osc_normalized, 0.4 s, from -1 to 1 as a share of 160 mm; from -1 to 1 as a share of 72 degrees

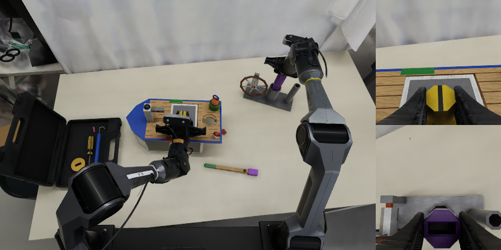R 551 -374 179, 42 -17 -89, -38 -92 0, 32. L 393 5 151, 93 -9 -35, -9 -100 0, 26. Camera 0 -11 866, 45 0 -90, -3 -100 -1

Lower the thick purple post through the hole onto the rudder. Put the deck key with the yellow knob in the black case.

[0.003, -0.007, 0.022, 0.000, 0.000, 0.000, 1.00, 0.001, 0.004, 0.099, 0.000, 0.000, 0.000, 1.00]
